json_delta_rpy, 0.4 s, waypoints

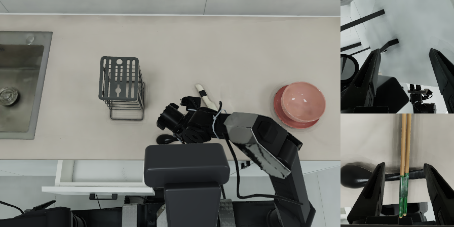R 273 -48 67, 34 -5 -94, -13 -99 0, 41. L 36 429 -96, 53 -61 -59, 85 36 39, 56. Camera 28 32 939, 33 -2 -94, -3 -100 1

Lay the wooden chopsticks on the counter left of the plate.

{"right": {"position": {"x": 9.8, "y": -3.8, "z": -37.3}, "rotation": {"roll": 0.2, "pitch": -0.4, "yaw": -0.4}, "grip": 0.27}, "left": {"position": {"x": 0.1, "y": 0.0, "z": 0.0}}}
